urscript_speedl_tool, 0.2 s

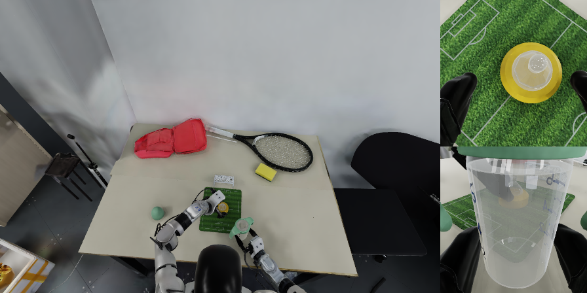R 120 995 313, -56 7 82, 82 1 57, 59. L 19 1004 440, 51 76 39, 60 1 -80, 80. Camera 1042, 2 78 63, 100 -2 0

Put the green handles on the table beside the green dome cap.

speedl(in_tool([0.000, 0.000, 0.000, 0.00, 0.00, 0.00]), a=5) # right
rq_move(199) # right
speedl(in_tool([0.091, 0.035, -0.148, -0.07, 0.02, 0.11]), a=5) # left
rq_move(1) # left
